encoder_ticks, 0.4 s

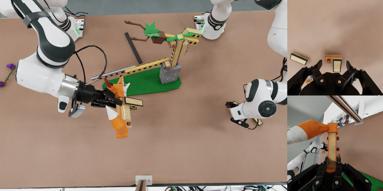R joints -8 25 39 -93 44 139 -6, 655 -88 372, 15 79 -60, 12 -61 -78, 31. L joints 18 40 -20 -98 25 119 15, 599 574 26, -25 13 -96, -49 -87 1, 90. Camera 867 30 1046, -34 -1 -94, 2 100 -2
1960,2332,2489,990,2545,3632,1977,31,2250,2509,1822,938,2330,3406,2223,90

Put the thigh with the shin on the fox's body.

1960,2332,2489,990,2545,3632,1977,0,2252,2517,1827,927,2344,3440,2227,89
